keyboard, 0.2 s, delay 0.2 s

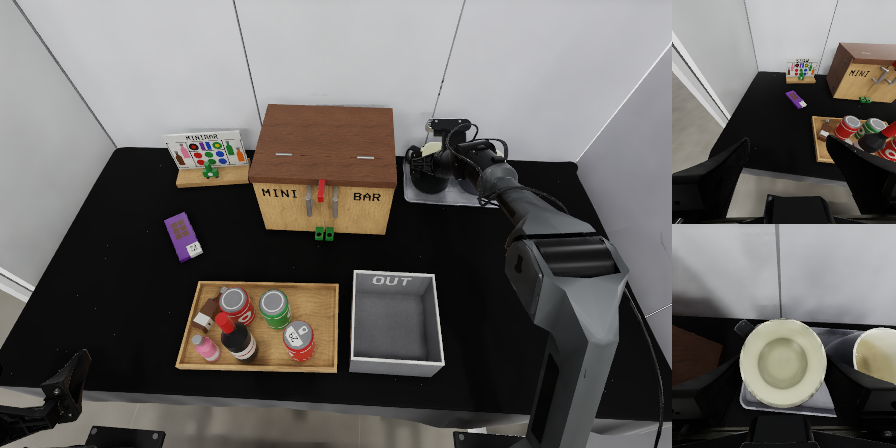R 230 571 565, 0 74 67, 100 0 1, 89. L -365 440 95, -6 53 85, 100 -2 8, 99. Camera 638, 0 82 57, 100 0 0

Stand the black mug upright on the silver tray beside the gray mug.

R> r1 x2
